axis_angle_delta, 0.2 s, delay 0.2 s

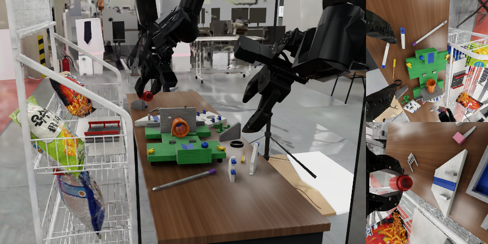R 530 -420 106, 19 -57 -80, 95 30 2, 39. L 357 153 162, 31 -56 -77, -28 -82 49, 92. Camera 698 1046 438, -20 -94 -29, -98 21 0

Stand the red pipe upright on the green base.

right position: -1.0 5.7 7.7; rotation: 0.98 0.18 -0.03 10.8; gripper: 2.0
left position: 0.0 0.0 0.0
